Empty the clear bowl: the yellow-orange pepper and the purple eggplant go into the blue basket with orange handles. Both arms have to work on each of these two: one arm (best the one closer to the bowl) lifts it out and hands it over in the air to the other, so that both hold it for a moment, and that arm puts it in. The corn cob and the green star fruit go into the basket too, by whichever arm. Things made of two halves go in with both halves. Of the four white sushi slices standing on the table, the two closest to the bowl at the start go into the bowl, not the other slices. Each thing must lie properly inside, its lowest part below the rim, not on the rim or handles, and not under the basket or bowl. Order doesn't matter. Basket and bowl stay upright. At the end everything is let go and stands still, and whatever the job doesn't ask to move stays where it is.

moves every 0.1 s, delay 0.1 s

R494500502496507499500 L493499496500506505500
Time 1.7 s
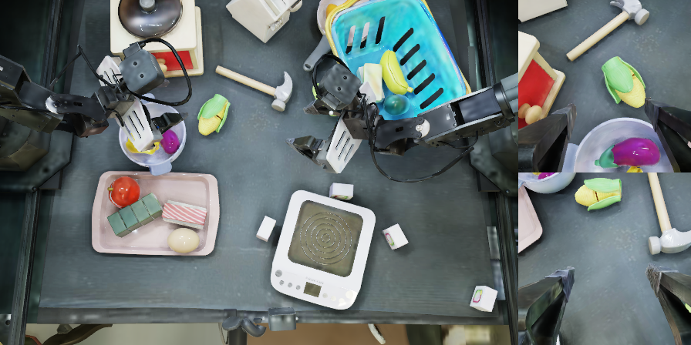C576 R515683318428562531549515586061 L467683329560569540548510413061

R487500505491514497500 L486498492499513511500
R480497506489519497500 L483496490498516513500
R478495506487521498500 L482495489497515513500
R478495507487521498500 L483494488496515513500
R478495507487521498500 L485492486496516512500
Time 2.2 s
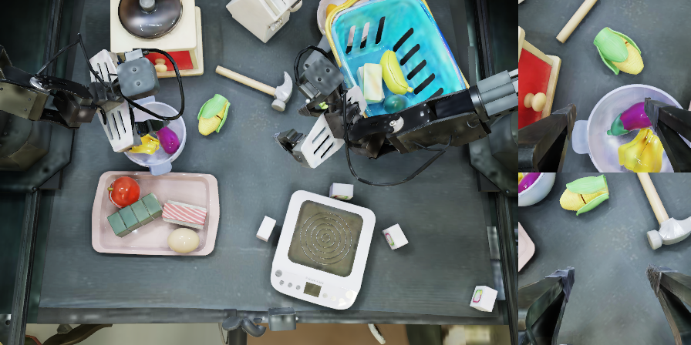C576 R509685321441571538570521568061 L458684326552581528521519404061

R478494507487521498500 L485491486496515512494
R477493506487521498500 L485490486496515512494
R477493506487521498500 L485491486496516513495
R477493507488521498500 L485491487496515513500
R478493506488520498500 L485491486496516513500
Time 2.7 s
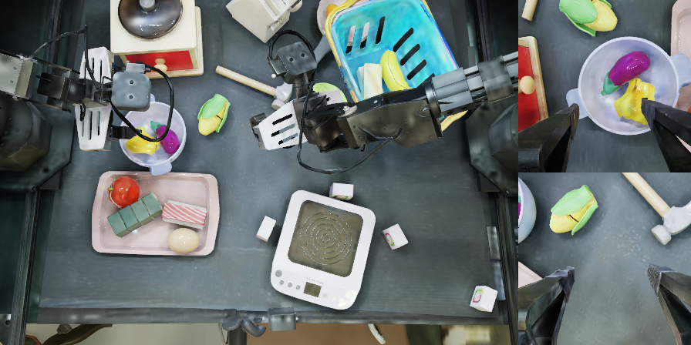C576 R502686324457581540587526542061 L449682322539591515494518402055

R478492506488520499500 L486490486497516513500
R477492506488520499500 L486490487497516512500
R477491506488520499500 L485491488498516513500
R477491507487521499500 L492493491498510508500
R477490507487521499500 L499494494498504503500
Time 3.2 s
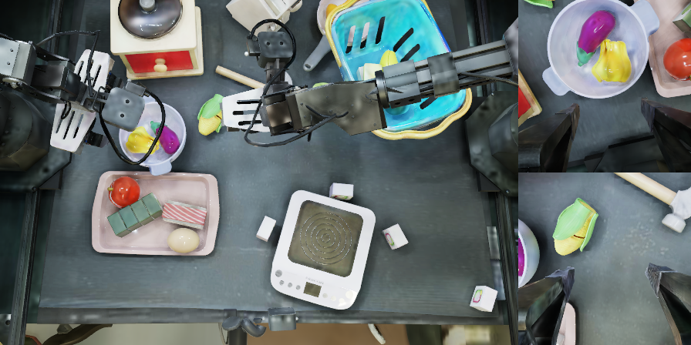C576 R493687327476591535597523506061 L440680317520598504465511407055

R477490507488521499500 L504495496
R477490506488520499500 L506495498
R477489506488520499500 L506495498
R477488506488520499500 L506495498
R478489508488521499500 L505496498
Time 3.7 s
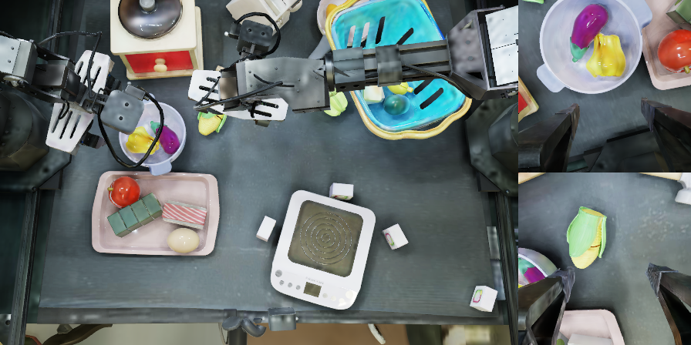C576 R486688330490596525596516475061 L439680317519598504465510407055

R478491507488520499500 L505496498
R484490505492513501500 L505496498
R489493504495507502500 L505496498
R491495502497504503500 L505496498
R492496502498504503500 L505496498
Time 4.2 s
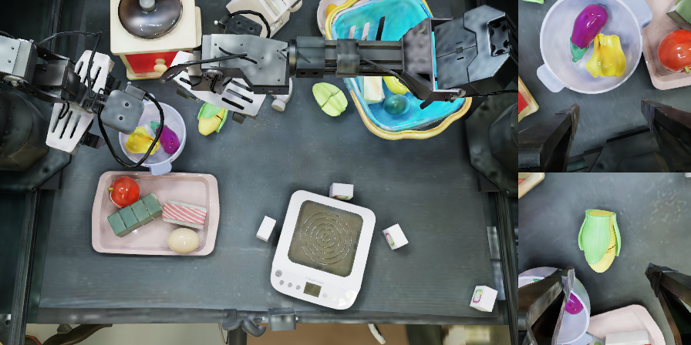C576 R481691333499599513588507454061 L439680317519598504465510407055

R493495503499503503500 L505496498
R493493504499503503500 L505496498
R493493503499503503500 L505496498
R493493504499503504500 L505496498
R494493503499502503500 L505496498
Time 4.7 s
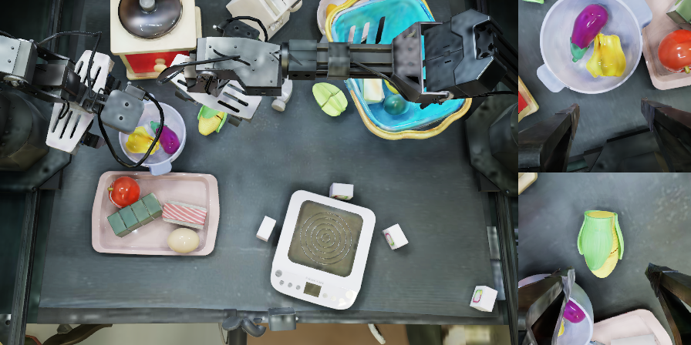C576 R480695333501599512587505451061 L440680317519598503465510407055

R494490503500502504500 L505496498
R494488503500502504500 L503498499
R495487502500501503500
R495487502500501503500 L502499499
R495486502500501504500
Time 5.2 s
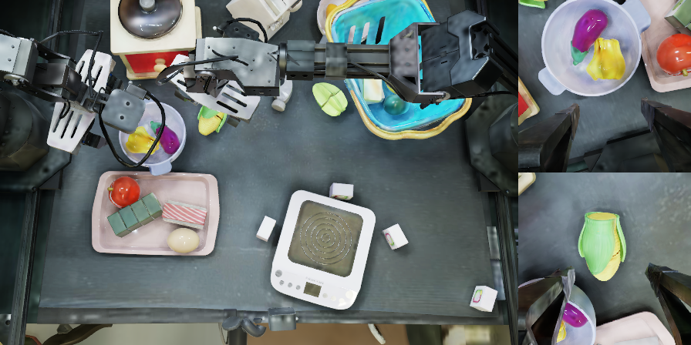C576 R479696334501599511586505450061 L440679317520598503465510407055

R495486502500501504500 L501498499
R496486502500501504500
R496486502500501503500
R496485503500501503500
R496486503500501503500
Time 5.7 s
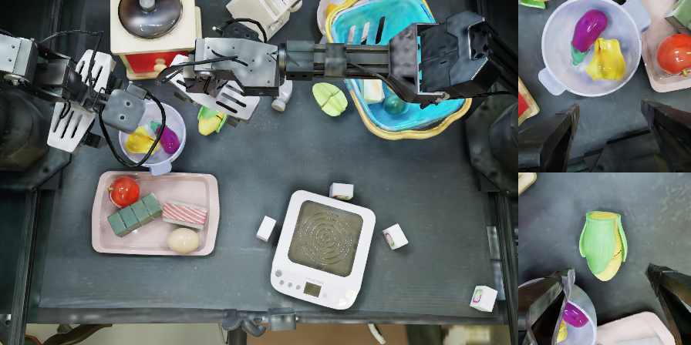C576 R479696334501599511586505450061 L440679317520598503465510407055

R495485502500501504500
R495486502500501504500
R495485502500501504500
R496487502500501503500
R496485502500501504500
R496486502500501504500
R496485503500501504500
R497486502
R497485502
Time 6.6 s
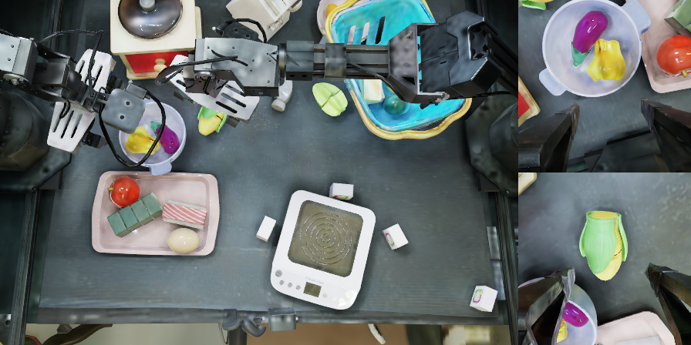C576 R479696334500599511586505450061 L441679317520598503465510407055

R497485502
R497486502
R497486502
R497486502
R497486502
R497487502
R498489501
R499493501
R499496500
R499496500
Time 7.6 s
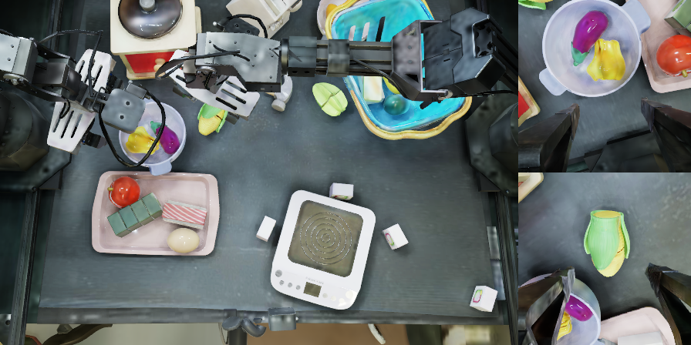C576 R479693334499599511586507449061 L441679317520598503465510407055

R499496500
R499497500
R502504501497498506500
R506511504494497512500
R504517505495498510500
R502520505497499506500
R500523500
R498523498
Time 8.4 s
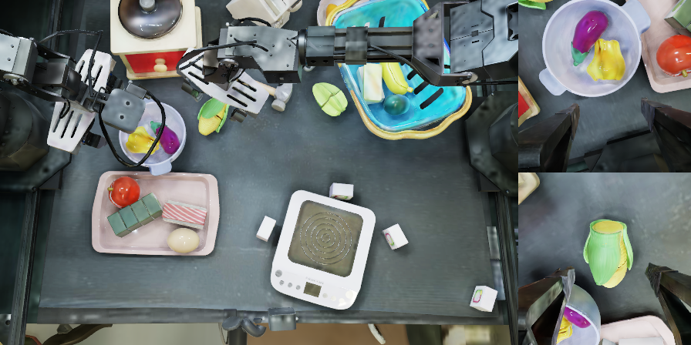C576 R479699336487599505585514449061 L441679317520598503465510407055

R498522499
R500526499
R501525499
R502525499500499497500
R502520499500499497500
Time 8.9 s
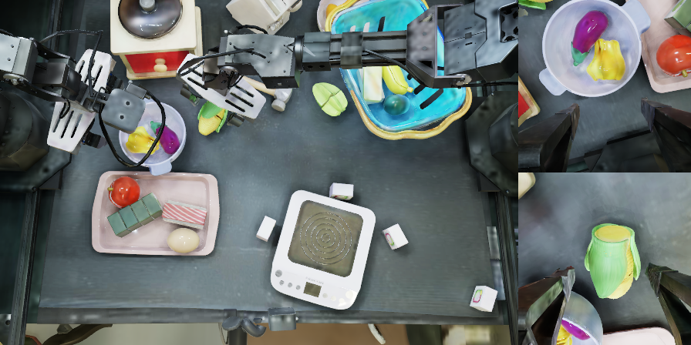C576 R478704336485599505585516450061 L441679317520598503465510407055

R503515499
R502512499500499498494
R502510499500499498494
R502510499500499498488
R502510499500499498488
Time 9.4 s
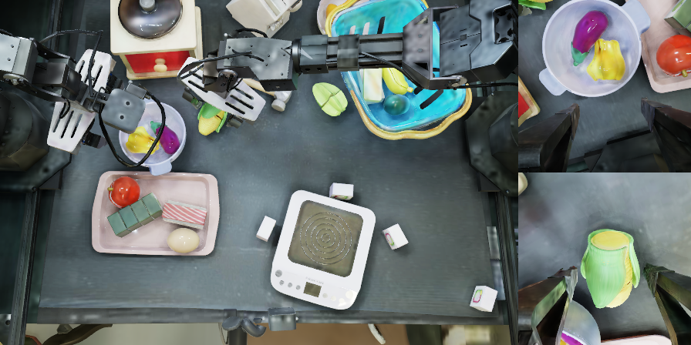C576 R478706336486599505585515450054 L441679317520598503465510407055

R501509499500499499488
R501509499500499499488
R502509499500499498488
R503509499500499498494
R502509499500499498494
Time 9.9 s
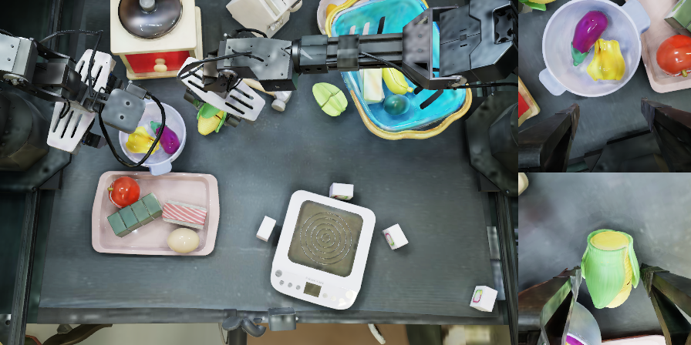C576 R478706336485599505585515450049 L441679316520598503465510407055

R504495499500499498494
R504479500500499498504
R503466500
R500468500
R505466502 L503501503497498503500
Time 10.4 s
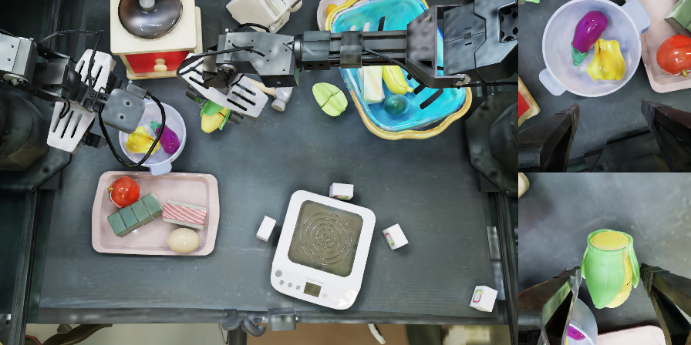C576 R480699336489599505586512450049 L441679316520598503465510407055

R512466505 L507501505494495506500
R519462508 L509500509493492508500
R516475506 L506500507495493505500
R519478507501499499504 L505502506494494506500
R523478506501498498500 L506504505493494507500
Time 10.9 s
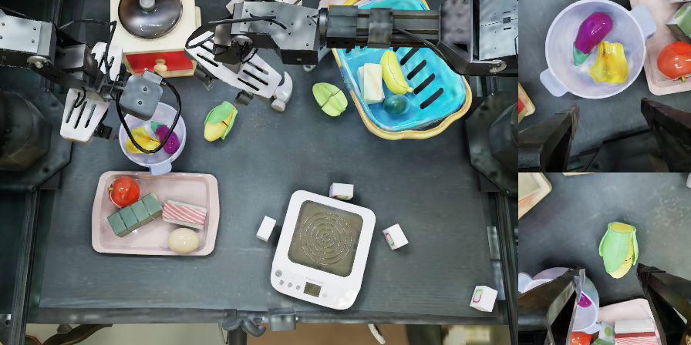C576 R484687338487599505585514450042 L443678318513599497470501405055

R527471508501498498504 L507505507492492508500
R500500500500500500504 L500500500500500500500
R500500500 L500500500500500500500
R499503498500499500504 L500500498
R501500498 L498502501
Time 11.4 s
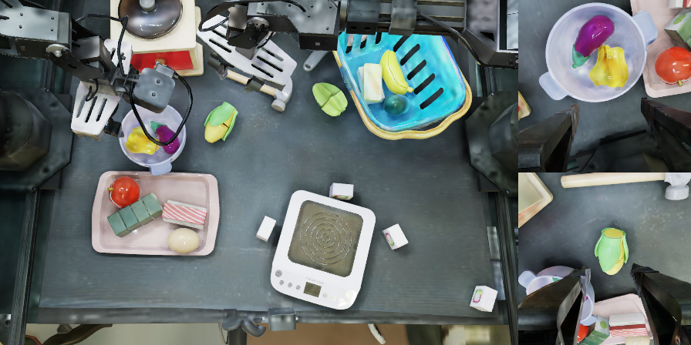C576 R489680340487599506585514450032 L445679319508599492474494404055

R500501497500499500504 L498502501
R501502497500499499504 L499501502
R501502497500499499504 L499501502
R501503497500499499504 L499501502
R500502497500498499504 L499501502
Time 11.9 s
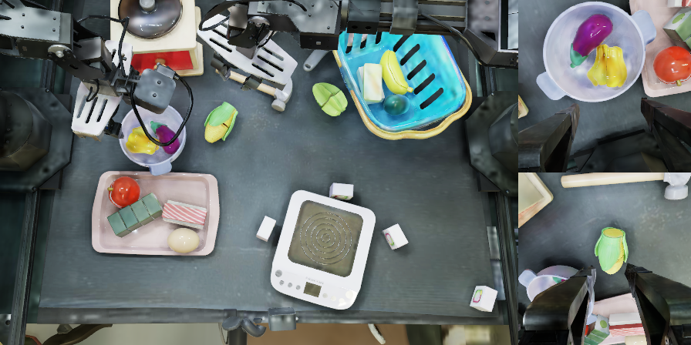C576 R489680340487599506585514450023 L445679319508599492474494404055

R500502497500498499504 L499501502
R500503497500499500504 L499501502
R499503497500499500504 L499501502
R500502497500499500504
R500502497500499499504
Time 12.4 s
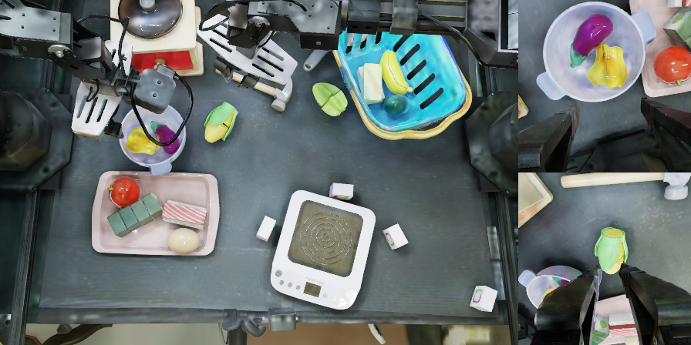C576 R489680340487599506585514450014 L445679319508599492474494404055

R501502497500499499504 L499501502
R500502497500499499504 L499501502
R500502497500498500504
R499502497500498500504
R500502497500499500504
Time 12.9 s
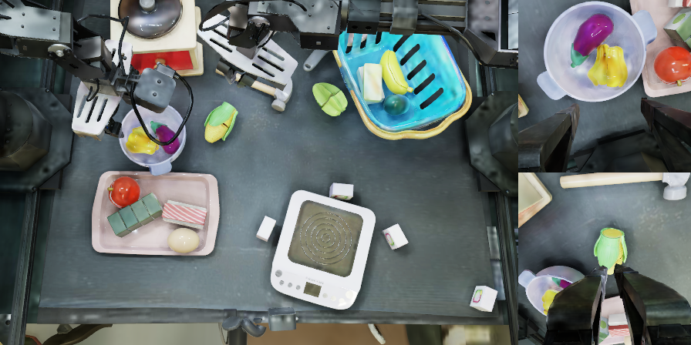C576 R489680340487599505585514450003 L445679319508599492474494404055

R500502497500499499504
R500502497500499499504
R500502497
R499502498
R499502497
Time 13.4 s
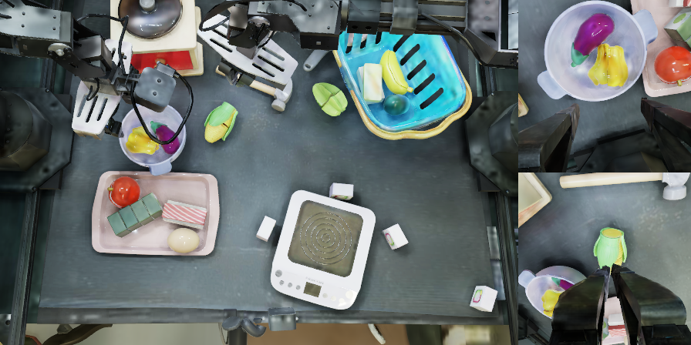C576 R489680340487599505585514450000 L445679319508599492475494403055

R492511488497499496540
R486519480494500493540
R483526477492500492540
R484525477492500492529
R489518484495500495517
R494517489497499497507
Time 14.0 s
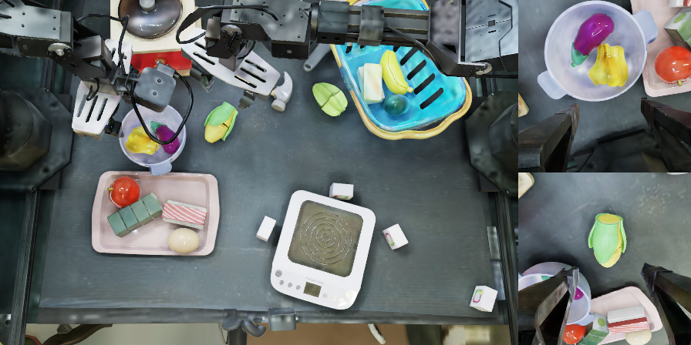C576 R484686335496600497585502447059 L445679319508599492475494403055

R496518492
R497520493
R498520493
R500521492499499497500
R501520492499499497500
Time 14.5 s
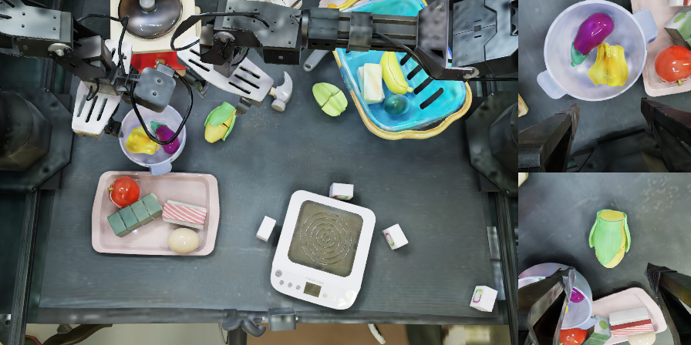C576 R483689334495600496585502447059 L445679319508599492475494403055

R500519492499499497500
R500520493499499497500
R501517492499499497500
R500513493
R501510494
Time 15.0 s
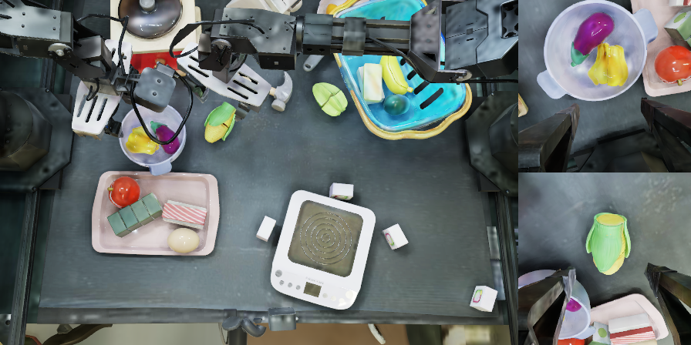C576 R483693333496600495585501447059 L445679319508599492475494403055

R501509494
R501509494
R501509494
R501509494
R501509494
R501508495
R500505497
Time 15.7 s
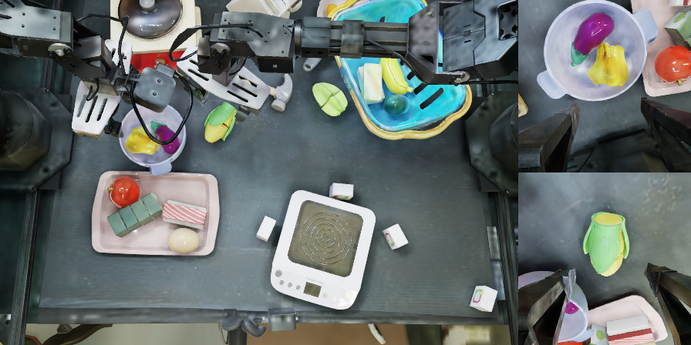C576 R483695332497600495585500448059 L445679319508599492475494403055

R501503499
hold
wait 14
R500509499
R499516498501500501500
R499520498
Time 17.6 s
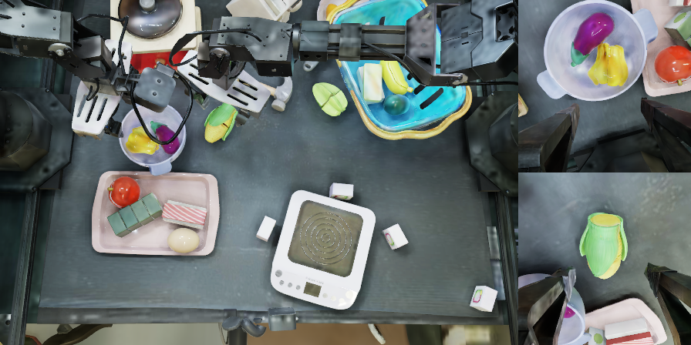C576 R483697332498600495585499448059 L445679319508599492475494403055

R498520498
R498519498
R499516498
R499513499
R499511499
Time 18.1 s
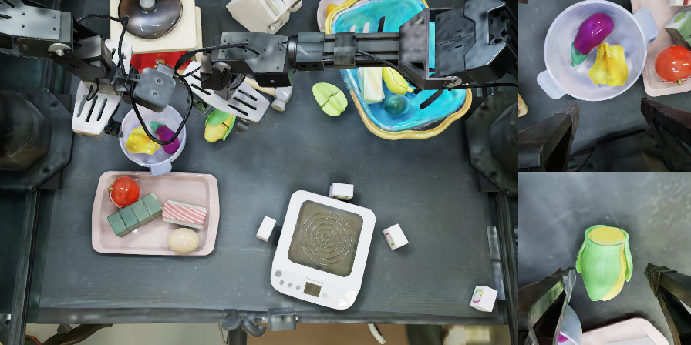C576 R482705331497600495585500448059 L445679319508599492475494403055

R499509499
R499507499
R499508499
R500510498
R501511498
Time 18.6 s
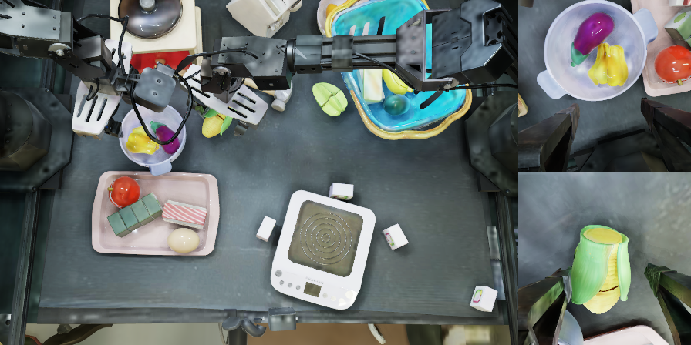C576 R482707331496600496585501448059 L445679319508599492475494403055

R502510498500500499494
R501504498500500499494
R499500499500500500488
R499500499500500500488
R498500500500501501488
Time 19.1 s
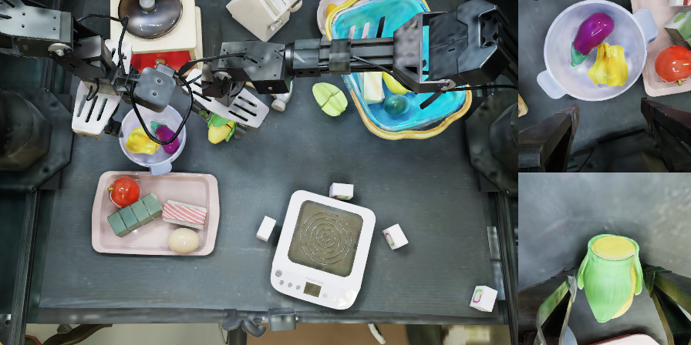C576 R483710331498600495585500448049 L445679319508599492475494403055

R498500500500501501488
R498500501500500501494
R499499501500500501494
R499499500500500501494
R499499500500500500504
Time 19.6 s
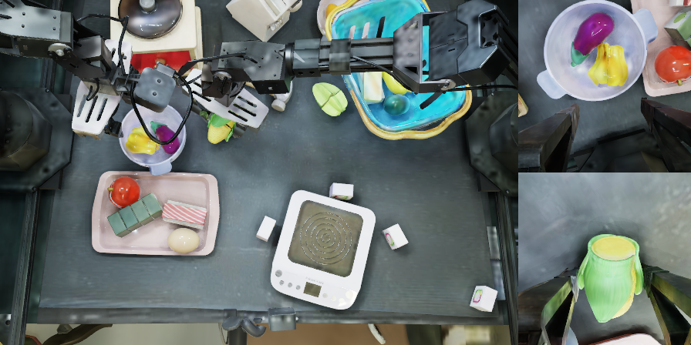C576 R482710331497600495585500448048 L445679319508599492475494403055

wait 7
R498499501
hold
R499485501
R499469500
R499457501
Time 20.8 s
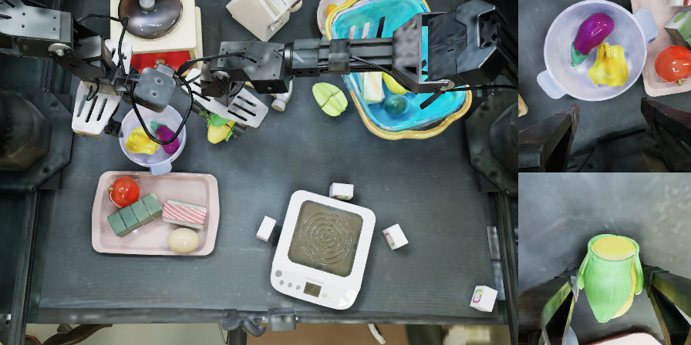C576 R483709331499600495585499448048 L445679319508599492475494403055

R498461501
R501456502501500504500
R506452505501500503500
R510446506501500503500
R509460506
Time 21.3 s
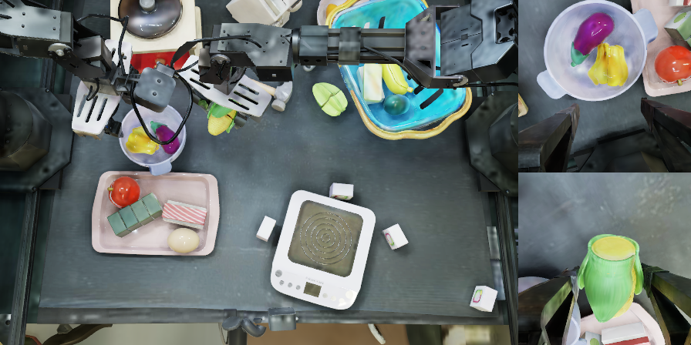C576 R484694331499600495586498449048 L445679319508599492475494403055

R515464510
R522466514502500502500
R529462518503500502500
R522470515
R525474514 L503502502498498503505
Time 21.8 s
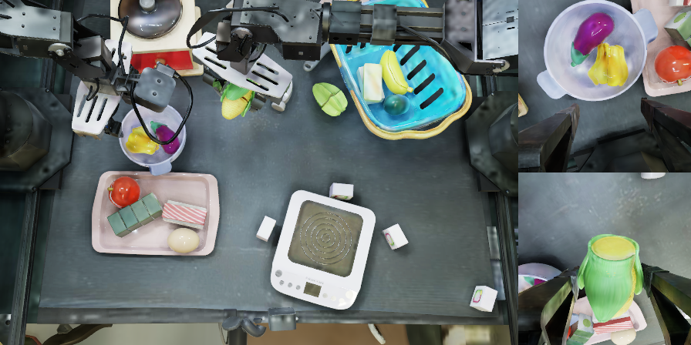C576 R491683334497600497586501449048 L445679319508599492475494403055

R530476515502499500500 L506502504496496506505
R535473518 L509501507494494508500
R526479515 L507499505495495506500
R528484516502500501500 L505502503495495506500
R534488516 L505505501495495506500
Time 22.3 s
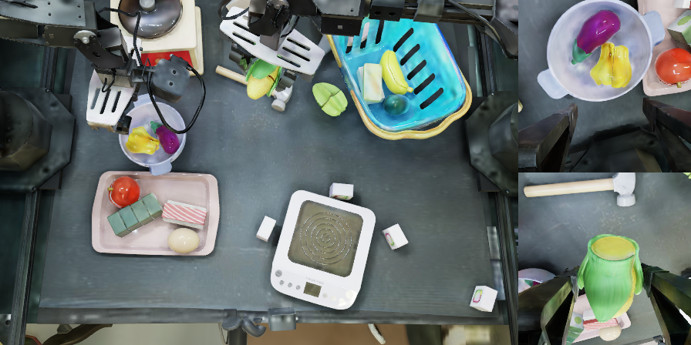C576 R503674339498600499587501451048 L447681321498599485483485403058

R539486519503500501500 L505508502494495507500
R530489516 L504505501496496505500
R530494516502500501500 L503507500496496505500
R535497516502499500500 L503511499496497505500
R541498519503500500500 L502515498495496505500
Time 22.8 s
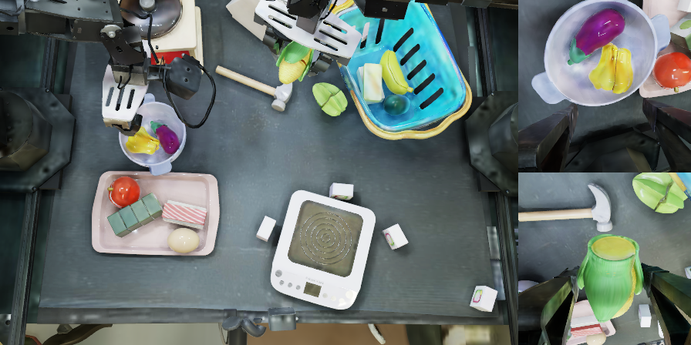C576 R516671345497600502588504452048 L448685321489597478491477403058

R530498516 L503510499497496503500
R531499515 L502504499
R535500516502499500500
R541500519
R531500515
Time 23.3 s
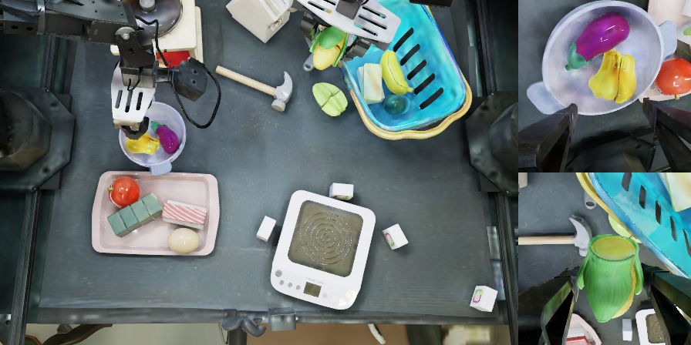C576 R530670351496600505588506453048 L448688321487596475494474404058

R532502514502500499500
R533502514
R534502515
R530502514501500500500
R521503509
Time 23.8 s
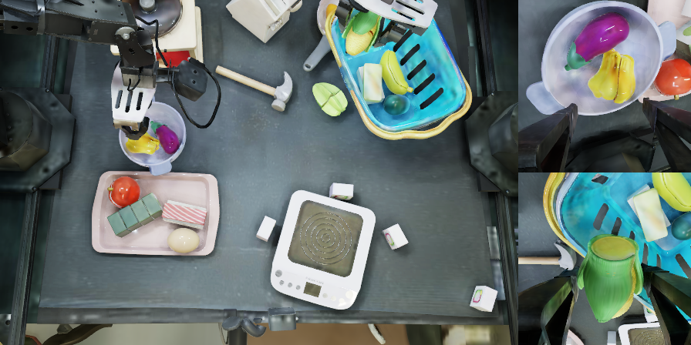C576 R542669357496600507589507454048 L448688321487596475494474404058

R517506507
R515509505501500499500
R514510506
R512509505
R511509505
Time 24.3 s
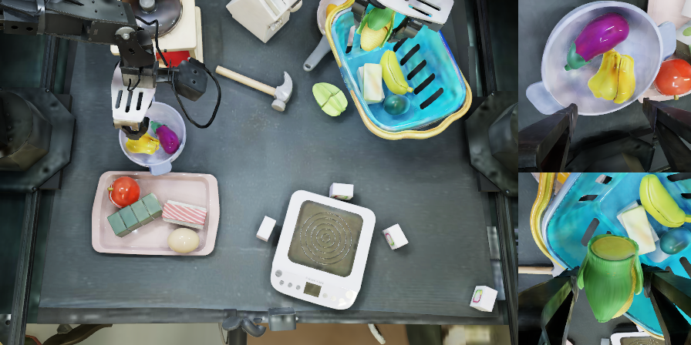C576 R547671359495600508589508455048 L448688321487596475494474404058

R511508505
R511507505
R511508504
R509507504
R507505503
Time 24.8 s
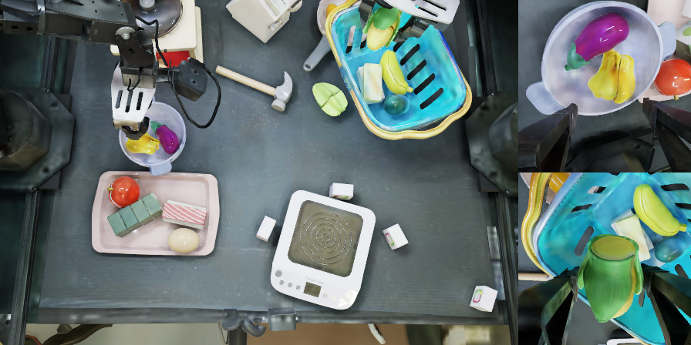C576 R550673360495600508589508455048 L448688321488596475494474404058

R505505501
R504504501
R504504501
R504504501
R504504501
R504504501
R504504501
R504503501
R502502501
R502502501
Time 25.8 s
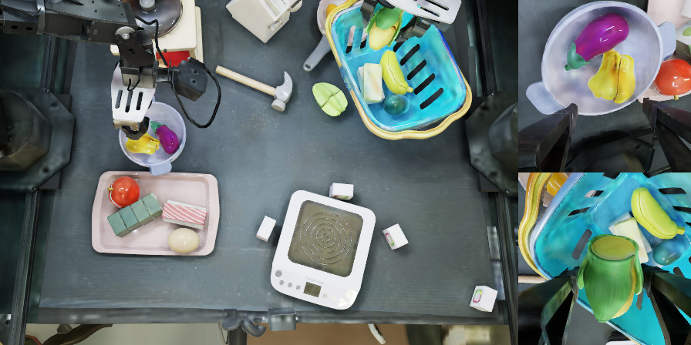C576 R551673361496600508589508455048 L448688321488596475494474404058

R502502501
R502502501
R502502501
R502502501
R502502500
R502502500
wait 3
L498507497498502500500
L495514494497504499500
R502516498 L494520493497503500500
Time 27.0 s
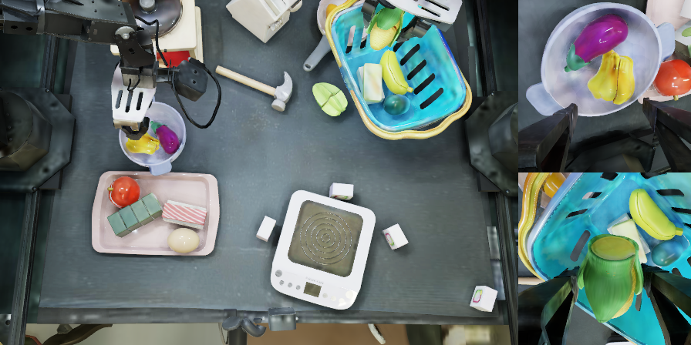C576 R551674361496600508589507454048 L449688320489596474493473404058

R502530497501500500500 L493522493
R502530497 L494518494
R501534497 L493518494
R501539497 L493519493
R500534497 L493517493
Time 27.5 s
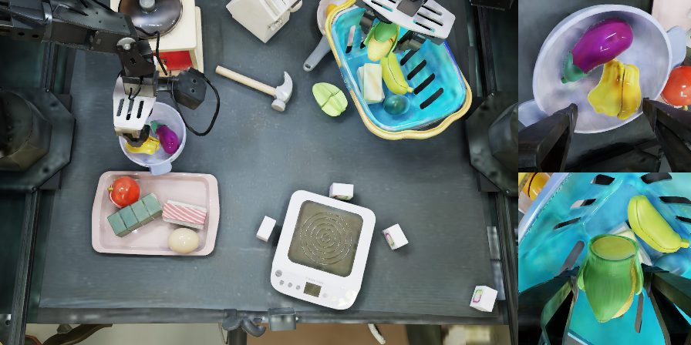C576 R553686360495599509589508454048 L448695319490596473493472404058

R499531496 L494515493
R499530497 L494515493499502502500
R499528497 L494515493
R499524497 L493516494
R499515498 L493512495
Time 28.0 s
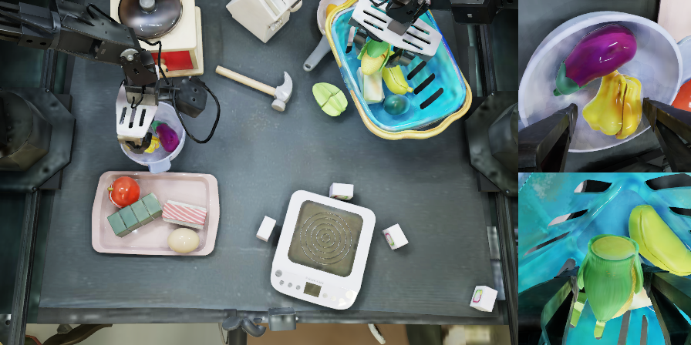C576 R553698360495599509589508454048 L448700318490596473492472404058

R500508497 L493508495
R500504497500499499514 L493506496500502502494
R500503497500500499511 L493505496500502502494
R500503496500499499507 L494504497500502502488
R499503496 L494504497499502502488
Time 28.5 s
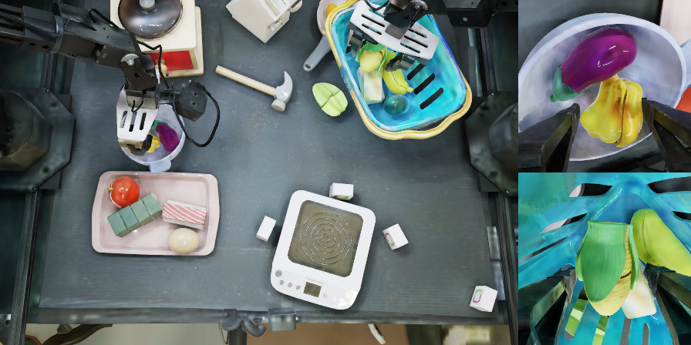C576 R553699361495599510589509455058 L448701317490596473492472404051

R500503496 L494504497499501502488
R499503497 L494504497500501502488
R500503497 L494504498500501502488
R500503497 L494504497500501502494
R500503497 L494504497500501502494
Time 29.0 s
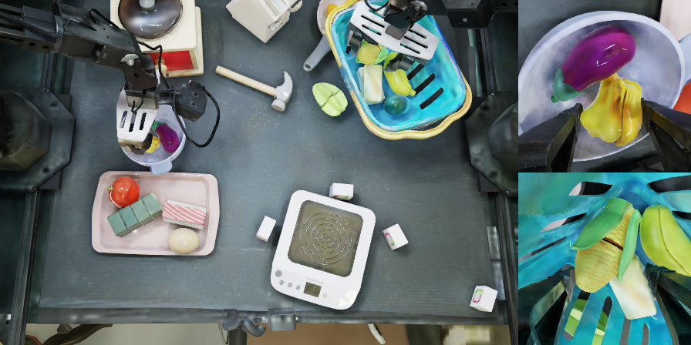C576 R553699360495599510589509455058 L448701317490596473491472404049

R497479494500500501500 L501484499500500497494
R494455492501499503500 L508462501500499493504
R486446490502499508500 L515460502501498488500
R480450490503499511500 L520469504501497486500
R479456489504499512500 L521478505501497486500
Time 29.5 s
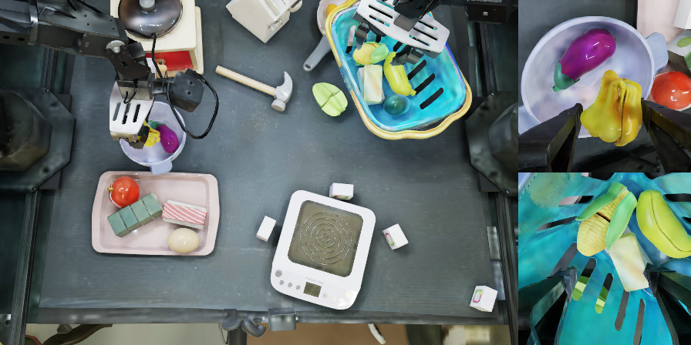C576 R552687358491599511589513455058 L450691317499596473490473404049

R482467492503498509500 L517485504501497489500
R482467492503498509500 L517485504501498489500
R481464491503499510500 L520484505501498487500
R478458489504498513500 L523480506501497485500
R482468491503498510500 L518485505501497489500
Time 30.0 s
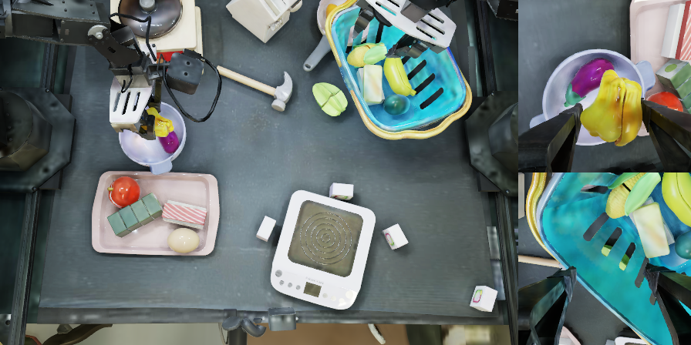C576 R545671354476596516586528458058 L458683319519595476489477403049

R481468491503498510500 L518485504501497489500
R477465489503498511500 L520483504501498487500
R474460487504498513500 L523480505501497485500
R479469489504498510500 L517485505501498488500
R475474487504498511500 L518484505501497488500
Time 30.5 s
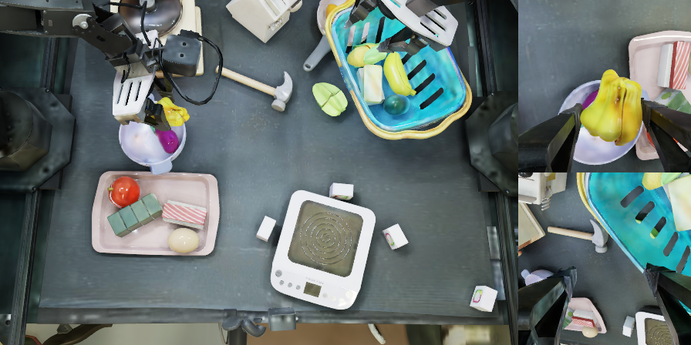C576 R538658350463591519582542461058 L465676321537590478489481402049

R469475484504498513500 L521482505501497487500
R463473480505497515500 L524479506501497485500
R472479484504497511500 L518485505501498489500
R470485483504497510500 L518484505501497489500
R465491481504498511500 L520482505501497487500
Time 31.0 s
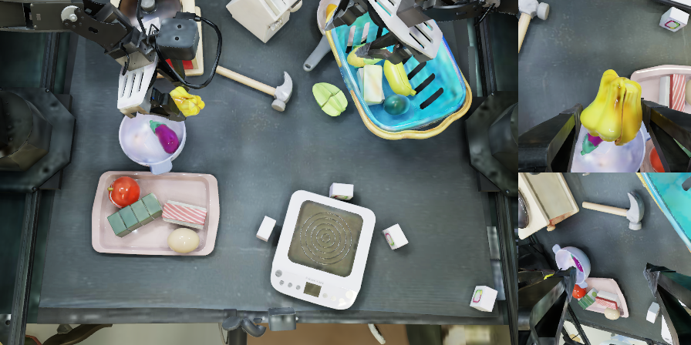C576 R528651344449583523575556464058 L472670322552583481490484402049

R458493476505497513500 L523479506502497485500
R467494480504497509500 L518484505501497488500
R468495481504497509500 L518484505501497488500
R465495480504498510500 L520482505501497487500
R459495476505497512500 L522480506501496486500
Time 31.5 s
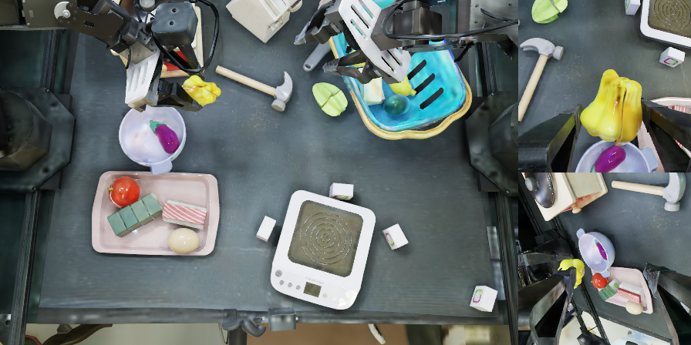C576 R515650336437573526566568467058 L480662324568572485491488401049

R468495479504496509500 L516485505501497489500
R467494480505496510500 L509492503501498494500
R466494480504497510500 L504497501
R466495478504496510500
R470495480504496508500 L501501499
